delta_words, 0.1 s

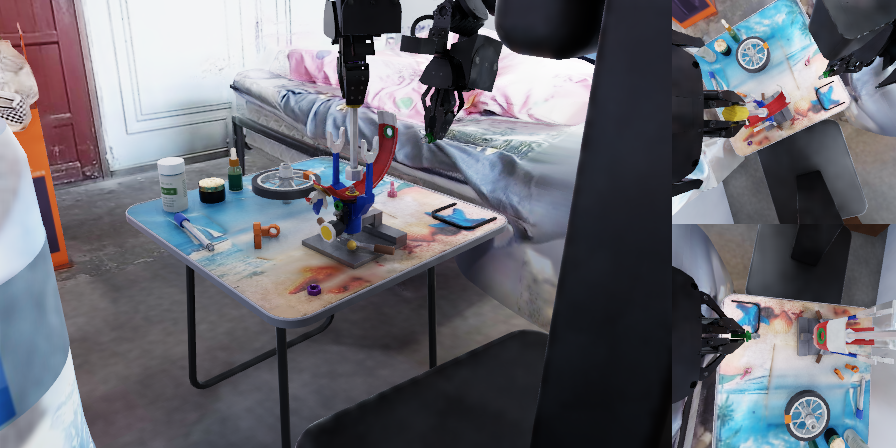R 189 298 1107, -17 97 -17, -70 0 72, 7. L 26 191 948, 1 100 1, 25 1 -97, 24. Camera 461, 0 40 92, 100 0 0

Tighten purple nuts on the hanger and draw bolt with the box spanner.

R right 0 tipaway 0 close 7 L left 2 down 1 near 1 ccw 9 close 24
